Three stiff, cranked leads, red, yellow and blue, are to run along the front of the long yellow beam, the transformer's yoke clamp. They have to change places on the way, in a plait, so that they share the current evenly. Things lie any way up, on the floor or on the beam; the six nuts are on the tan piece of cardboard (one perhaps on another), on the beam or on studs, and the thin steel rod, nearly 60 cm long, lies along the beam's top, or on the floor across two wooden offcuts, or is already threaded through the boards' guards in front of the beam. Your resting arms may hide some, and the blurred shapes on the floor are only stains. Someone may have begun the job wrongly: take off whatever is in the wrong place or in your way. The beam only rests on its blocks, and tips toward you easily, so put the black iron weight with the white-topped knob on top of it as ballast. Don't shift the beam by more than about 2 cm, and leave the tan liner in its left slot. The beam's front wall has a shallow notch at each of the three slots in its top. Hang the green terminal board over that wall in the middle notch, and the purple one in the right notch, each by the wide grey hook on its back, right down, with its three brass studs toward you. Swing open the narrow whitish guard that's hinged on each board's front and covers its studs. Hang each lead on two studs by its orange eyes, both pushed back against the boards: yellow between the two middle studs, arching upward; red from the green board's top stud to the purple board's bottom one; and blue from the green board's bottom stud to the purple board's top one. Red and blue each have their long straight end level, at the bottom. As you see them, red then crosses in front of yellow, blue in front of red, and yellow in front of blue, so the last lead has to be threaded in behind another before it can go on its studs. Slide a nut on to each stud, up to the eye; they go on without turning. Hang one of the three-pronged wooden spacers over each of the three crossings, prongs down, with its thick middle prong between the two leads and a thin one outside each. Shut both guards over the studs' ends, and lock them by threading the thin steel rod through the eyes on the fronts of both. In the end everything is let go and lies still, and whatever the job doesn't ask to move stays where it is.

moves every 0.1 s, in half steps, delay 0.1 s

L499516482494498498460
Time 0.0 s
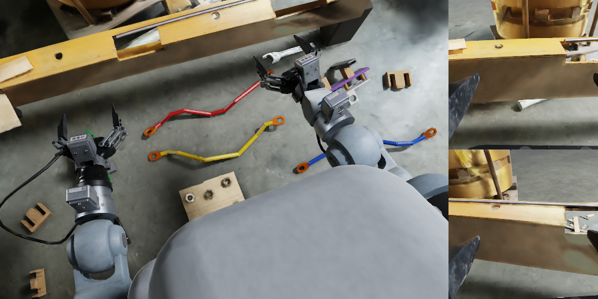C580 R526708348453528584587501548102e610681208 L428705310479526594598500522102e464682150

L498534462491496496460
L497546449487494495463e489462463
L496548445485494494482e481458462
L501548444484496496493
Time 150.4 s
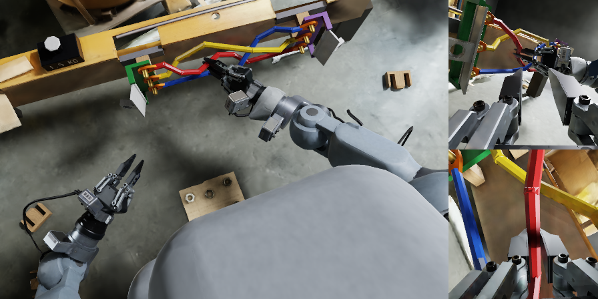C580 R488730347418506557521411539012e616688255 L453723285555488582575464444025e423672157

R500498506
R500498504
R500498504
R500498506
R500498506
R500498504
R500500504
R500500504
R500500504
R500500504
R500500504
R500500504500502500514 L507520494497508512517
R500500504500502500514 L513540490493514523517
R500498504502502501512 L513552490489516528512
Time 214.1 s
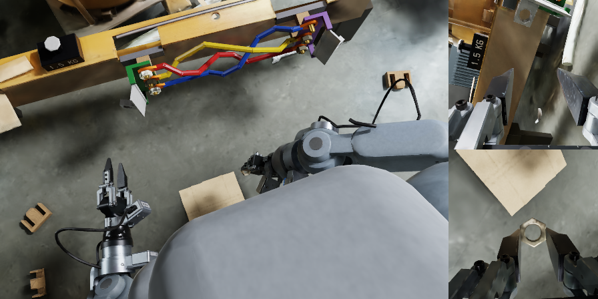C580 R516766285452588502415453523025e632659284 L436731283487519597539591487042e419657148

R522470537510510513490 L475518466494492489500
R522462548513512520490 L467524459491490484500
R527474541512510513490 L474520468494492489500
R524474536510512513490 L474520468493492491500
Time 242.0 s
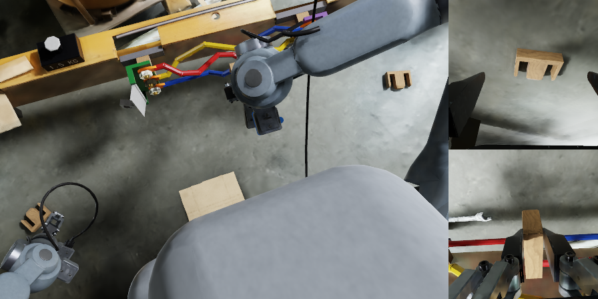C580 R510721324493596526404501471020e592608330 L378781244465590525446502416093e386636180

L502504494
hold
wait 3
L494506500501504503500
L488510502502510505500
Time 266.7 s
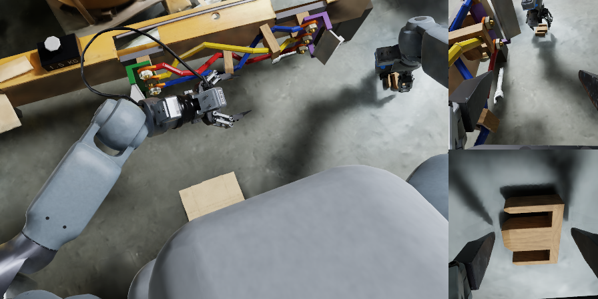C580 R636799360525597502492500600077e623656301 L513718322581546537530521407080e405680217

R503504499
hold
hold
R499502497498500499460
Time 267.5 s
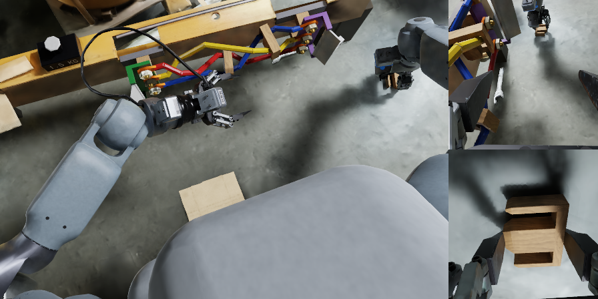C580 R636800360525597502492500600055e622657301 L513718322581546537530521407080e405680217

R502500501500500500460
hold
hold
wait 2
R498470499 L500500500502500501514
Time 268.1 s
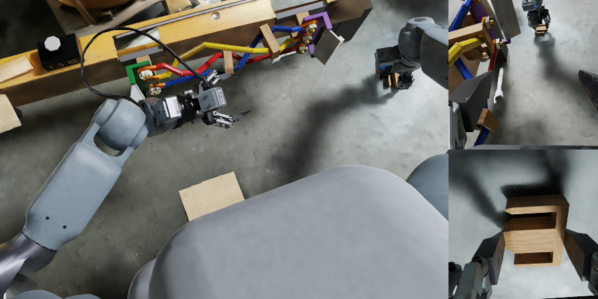C580 R636800360525597502492500600055e622657301 L513718322581546537530521407080e405680217

R498440499 L501500498502498501514
R501448503 L499500497500498500511
R473462493506490507490
R449460482512480513490
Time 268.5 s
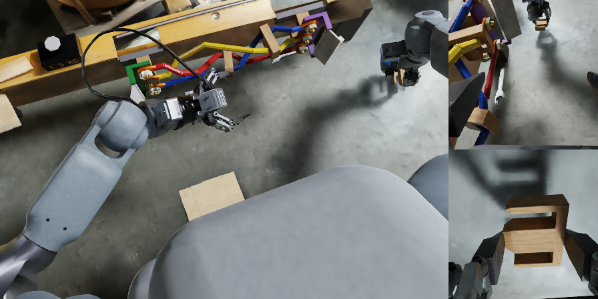C580 R636792360525597503492499600055e628650299 L514718322581546537531521407093e405680217

R464468483508484512490
R453474477508482512490
R439470480515476517490
R455476478510482513490
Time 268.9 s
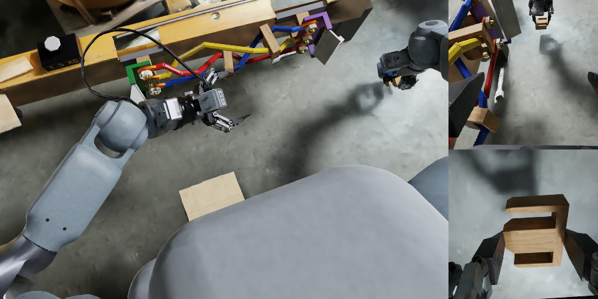C580 R628785357515598513479490597055e635642293 L513718321580546537531521407094e405680217

R454478475510482513490
R441472474515476517490
R459478473508482512490
R456480471508482512490
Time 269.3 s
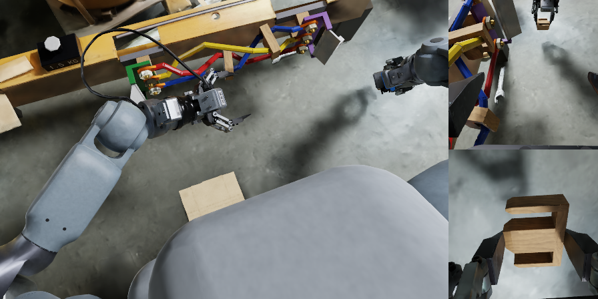C580 R618780352503597523468479592055e641634288 L513718322580546538531521407094e405680216

R445470476516476515490
R462478472509482510490
R456480469508482512490
R443470475513476516490
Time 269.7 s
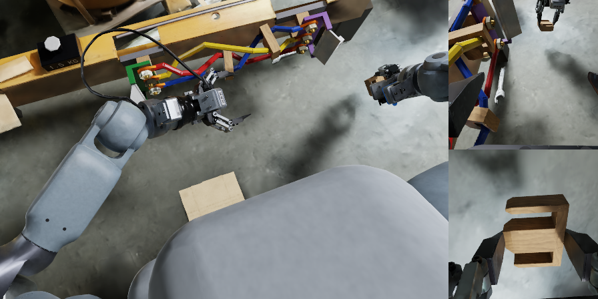C580 R609775348491595530458469585055e644628284 L513718322580546538531521407094e405680216

R463478474508482512490
R458478475510482513490
R448470475516478515490
R461480474509484510490
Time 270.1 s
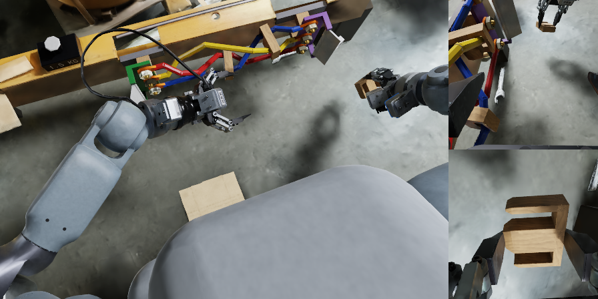C580 R600770345477590536450457575055e645624281 L513718322580546538531521407094e405680216

R458480475508482512490
R446470478513476516490
R461478478508484512490
R459478479510484513490
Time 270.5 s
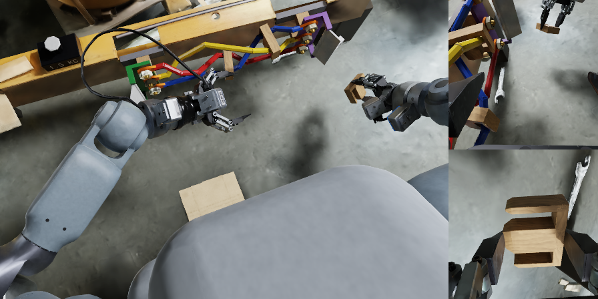C580 R590765340464585539444447564055e646621280 L513718322580546538531521407094e405680216

R445470480516476515490
R461480480509482510490
R459478484508482512490
R445468486515478517490
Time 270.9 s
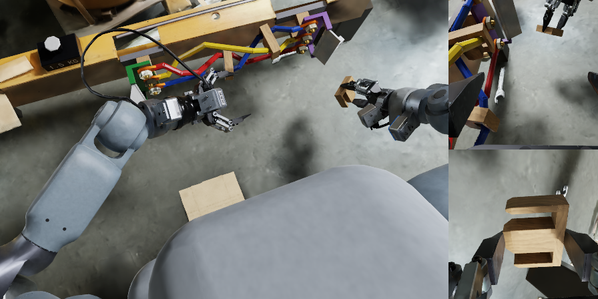C580 R581760337451578539442437551055e646620279 L513718322580546538531521407094e405680216

R460478488511484511490
R457480485509482510490
R441470487513476516490
R454478490510484513490
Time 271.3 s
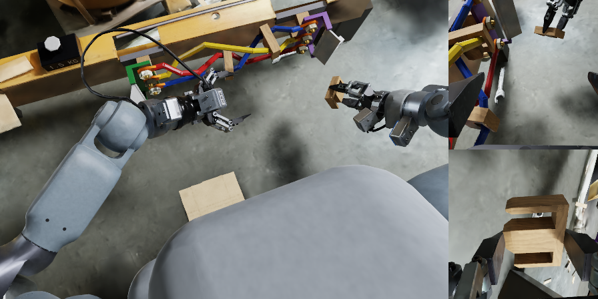C580 R571755334438569538442428537055e646621280 L513718322580546538531521407094e405680216

R459480494511484511490
R445472493516478515490
R455476495510482513490
R458476498510482513490
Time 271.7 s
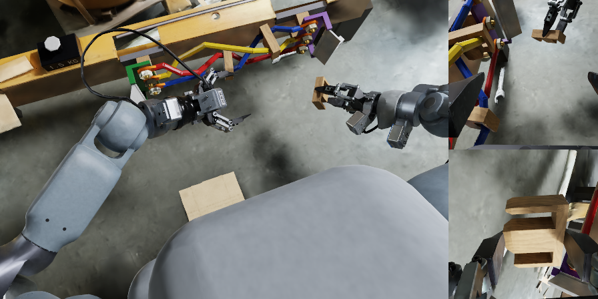C580 R561750332427560534445420523055e646623281 L513718322580546538531521407094e405680216

R445468502516478515490
R454474503513484512490
R454474501513484512490
R443468497516478515490
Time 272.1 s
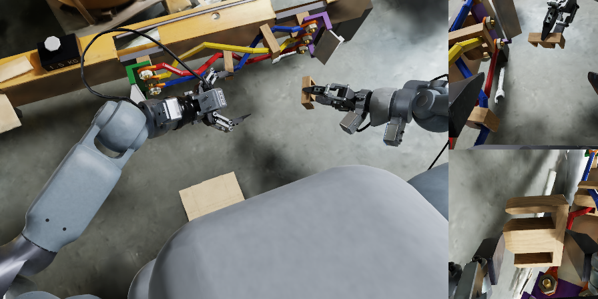C580 R552745331418551528450414509055e645627282 L513718322580546538531521407094e405680216

R452474500512482513490e496528499
R455474504512482513490e496530499
R448470501515478517490
R456474502510484513490
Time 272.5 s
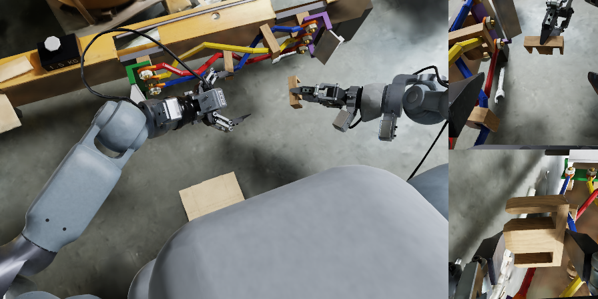C580 R542740329410540519459409495055e643632283 L513718322580546538531521407094e405680216

R460476503511486511490
R457474500513482512490
R452472500512484513490
R475482507508492507490
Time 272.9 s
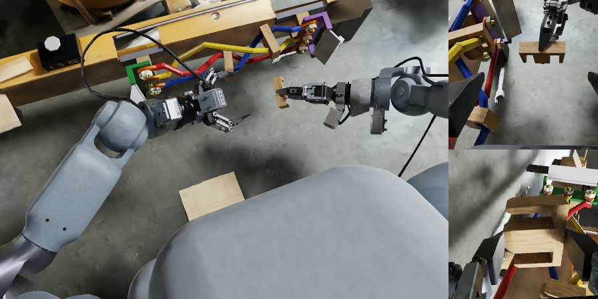C580 R533735328405531510468407484055e641637285 L513718322580546538531521407094e405680216

R479486504507492505490
R478486502507490505490
R475484503508492507490
R481486503506494507490
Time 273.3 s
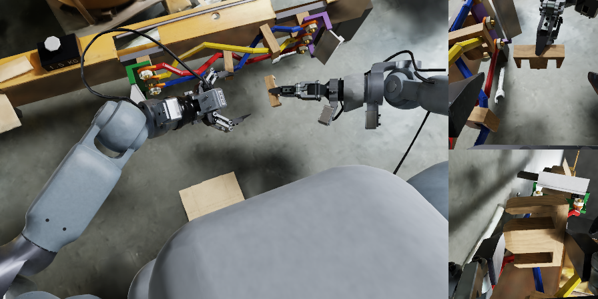C580 R528733328404527505473406478055e640640287 L513718322580546538531521407094e405680216

R484488502505494504490
R485488505505494504490
R485488505505494504490
R486490503505496504490
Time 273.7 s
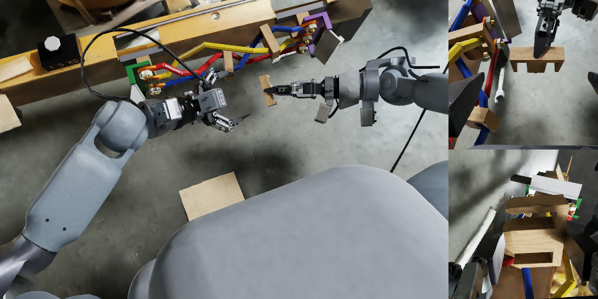C580 R525731327403524502477406474055e639642288 L513718322580546538531521407094e405680216

R488490502503496503490
R495494502
R498496506
R499498504
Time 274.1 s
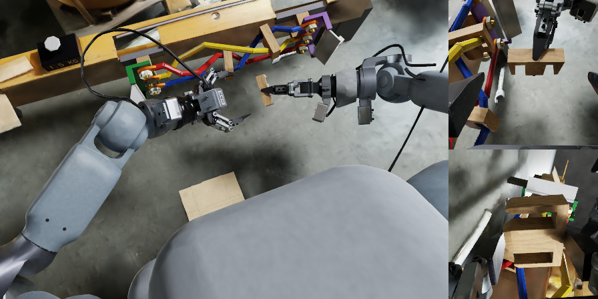C580 R523730327403522500479406473055e638643288 L513718322580546538531521407094e405680216

R499496504
R499496504
R499496502
hold
hold
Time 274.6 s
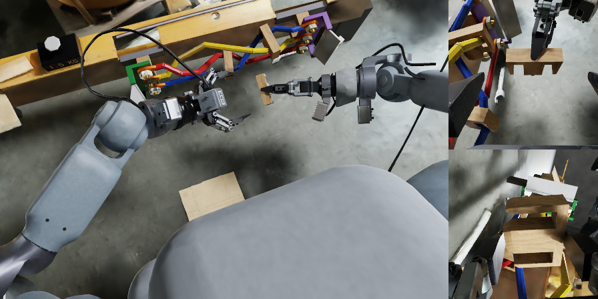C580 R523730328402522500479406472055e638643289 L513718322580546538531521407094e406681217

L515510506
L528520511498502499500
L540528514
L535530516
L526522510
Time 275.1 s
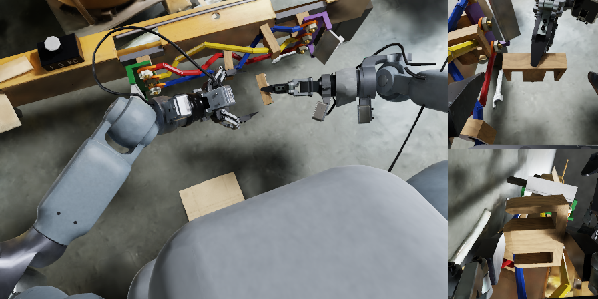C580 R523730328402522500479406472055e638643288 L519722324581546537531521407094e409683220

L520518510
L520514510
L519514507
L515512506
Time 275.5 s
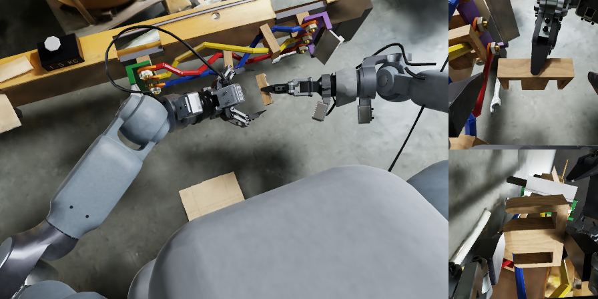C580 R523730328402522500479406472055e638643288 L523724326581546537531521407094e412686223

L509510506
L509508506
L510510506
L513508505
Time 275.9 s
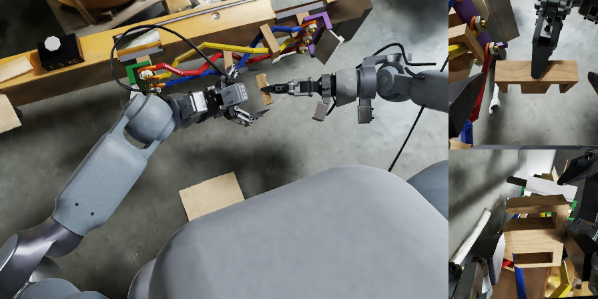C580 R523730328402522500479406472055e638643288 L525726327581546537531520407094e414687224

L511510504
L507506505
L504504501
hold
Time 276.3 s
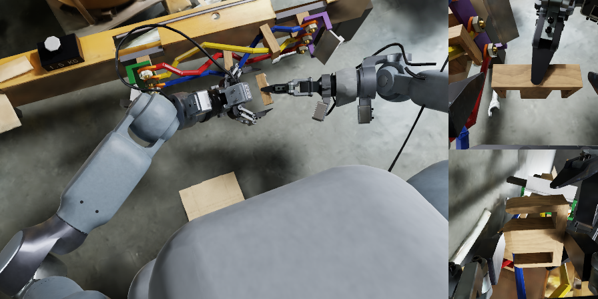C580 R523730328402522500479406472055e638643288 L527727327581546537531520407094e415687225

hold
hold
L500502500500502500460
L500502500500502500460
L500500500500500500460
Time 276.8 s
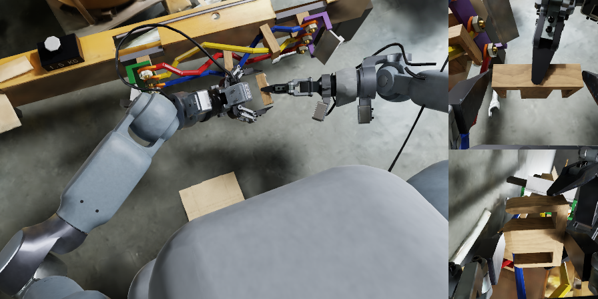C580 R523730328402522500479406472055e638643288 L527727328581546536530521407078e415687225

L503500499500500500460
L503500499500500500460
L500500500500500500460
hold
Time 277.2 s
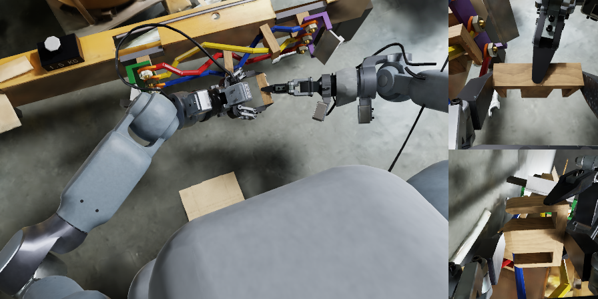C580 R523730328402522500479406472055e638643288 L527727328581546536530521407072e415687226

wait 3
R500502500500500500514 L476484501496500505490
R500502500500500500514 L451468504492498510490
R503504503500502500513 L458470509494498509490
R507506505 L457462515497496507490
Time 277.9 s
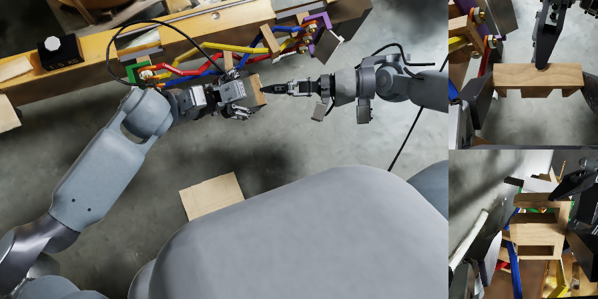C580 R522729327402520500481406472066e638643289 L522726327579551534530517406072e412685226

R510512502 L445454514493496508490
R510514502 L446452517497496507490
R520498497 L452458511495498507490
R538492498 L447460504492498510490
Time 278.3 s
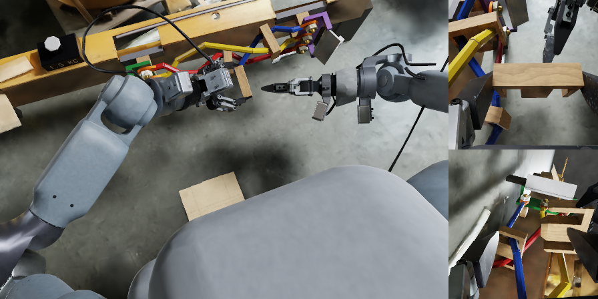C580 R523730328402521501479406472069e638643288 L513719328575557533531514406072e407680228

R537494500 L449462514494496509490
R539494499 L452460511494498509490
R549490496 L446460506492498510490
R545494501 L450460512494496509490
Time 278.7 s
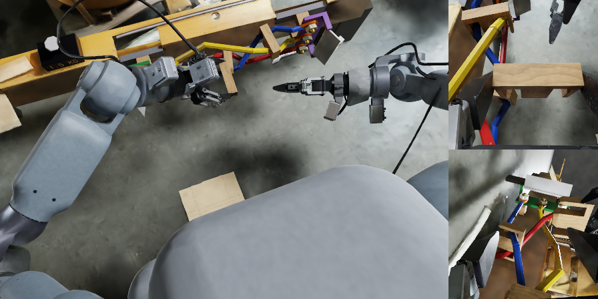C580 R531728328402521501480406472070e640639287 L503713329571564530531510406072e403675230

R543498506497504501500 L451464515494498509490
R549496513495508507500 L443464514493498508490
R540502512496508505500 L450474517495498507490
R542506519495512507500 L454490529495500502490e482464523
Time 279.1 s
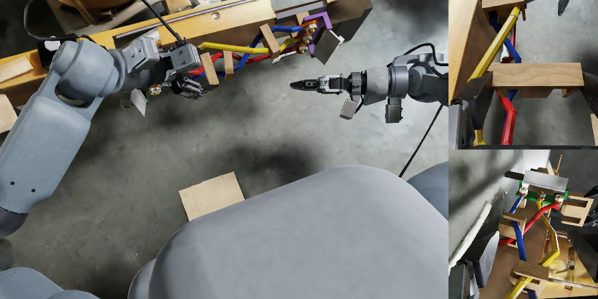C580 R540727329402519503481405474069e641637285 L493706331566569528532507406072e399668234

R548504526493518512500 L448502537491504501490e487462533
R559512530491522511500 L434514551491504501490
R559512530489522511500 L442518554493504497490
R559510530488524513500 L464514535494500498490
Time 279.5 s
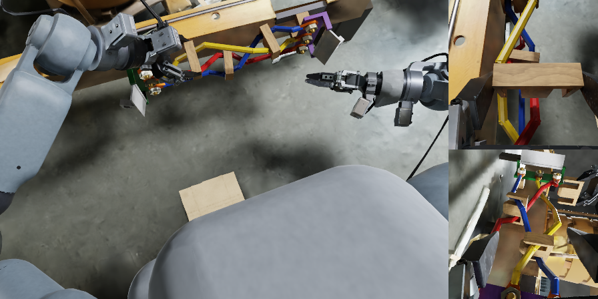C580 R550727335402512515486403481069e641639285 L484707338568570522528503404072e397663239

R559512530488524513500 L483504517
R558514528491524511500
R559510530491526511500
R535508514493516506500e502514484 Le492486503
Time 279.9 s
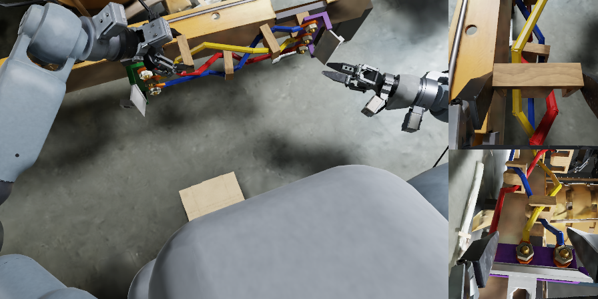C580 R561728342405504532492401490069e641642284 L481708341568571521529501404072e397662242

R530508512493514506500e503514482 Le492484503
R532500522496518509500 L495500502
R535504521495518507500
R519502512499510504500
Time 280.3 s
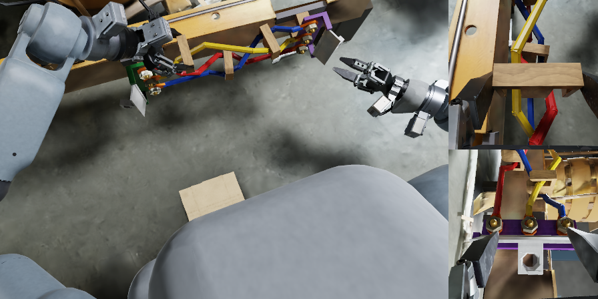C580 R568730345410502543496400495069e641644281 L481708341568571521529501404072e397660242

R515500510499508504500
R516498513498510506500
R517500511498510506500
R513500510499508504500
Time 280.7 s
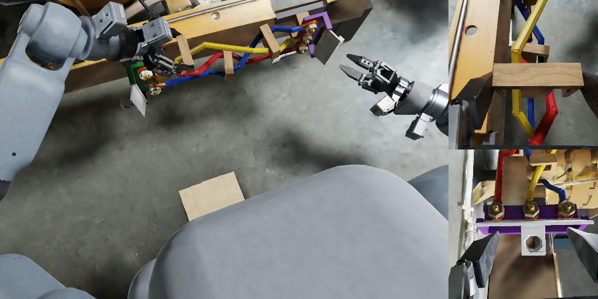C580 R572730348413501549498400497069e641645280 L481708341568570521529501404072e396660242

R513498510499506504500 Le492486503
R513498510499506504500e504508484 Le492484503
R513498510499508504500e503510482
R510500506499506504500
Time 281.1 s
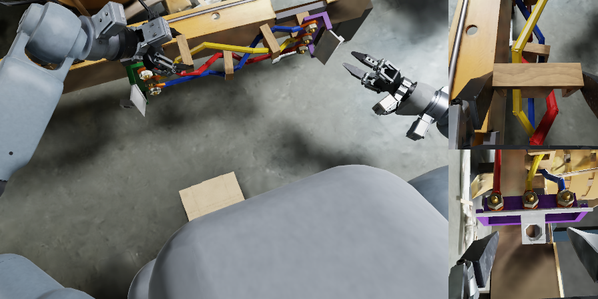C580 R575731349415500553500400499069e642646279 L481708341568571521529501404072e396658242

R505498504
R500496504
R500496504
R499496504
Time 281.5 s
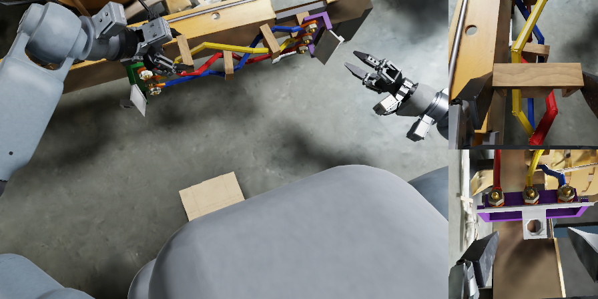C580 R576731350416499554500400499069e642647278 L481708341568570521529501404072e396658242

R499496502
R499496502
hold
hold
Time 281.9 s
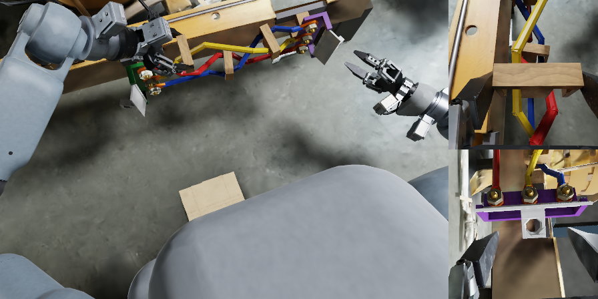C580 R576731350416499554501400499069e642647278 L481708341568570521529501404072e396658242

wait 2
L498514499
L496528499501502498490
L497538497
L499536497
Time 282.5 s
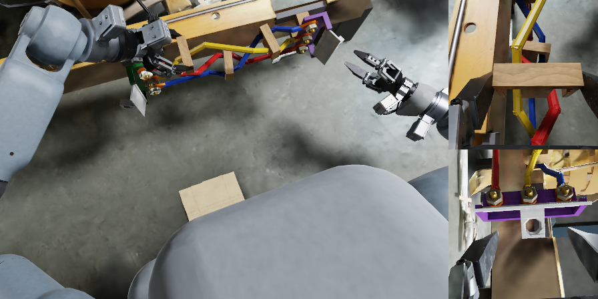C580 R576730350416499554501400499069e642647278 L481711341568570521528501404072e396659242

L503532499
L501530498
L501528498
L501524498
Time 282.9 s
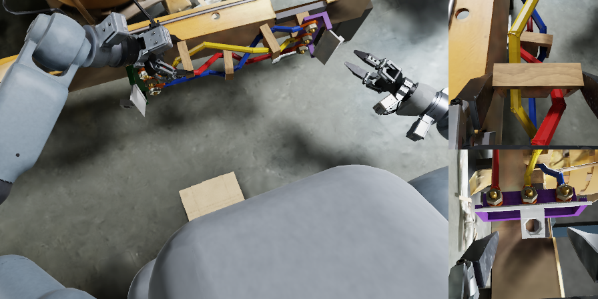C580 R576730350416499554501400499069e642647278 L481717341569570521528501404072e397661241

L503520499
L503518499
L503518499
L501518498
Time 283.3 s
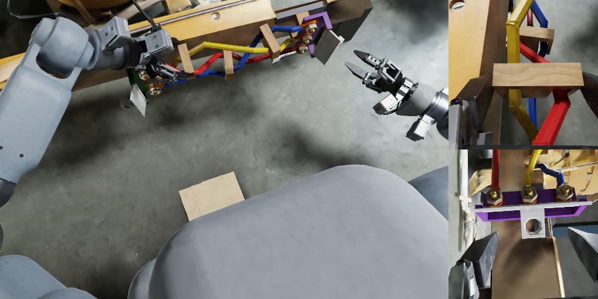C580 R576730350416499554501400499069e642647278 L481720341569570521528501404072e397662241

L501514498
L500508500
L502504501
hold
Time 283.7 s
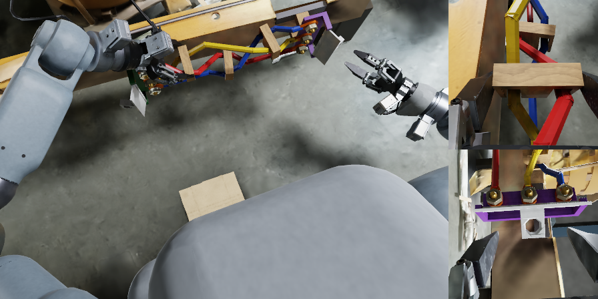C580 R576730350416499554501400499069e642647278 L480722341569570521528501404072e398663241

hold
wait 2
R482498512500502500481 L501502498500500500514
R464498524501502498481 L501502498500500500509
R450494534501500498486 L500500500500500500508
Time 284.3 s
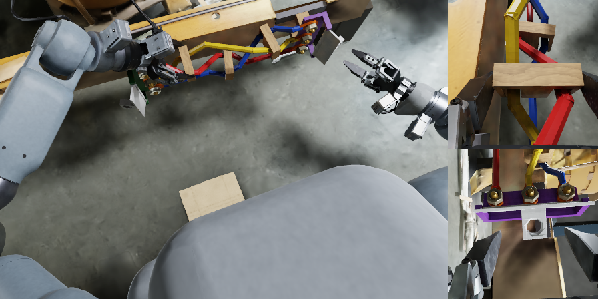C580 R574731351416499555501400500060e642647278 L481722341569570521528501404076e398663241

R448492537
R460492514502510501500 L479478494
R470494488502520501500 L460456488
R480504475498514499500 L462458493
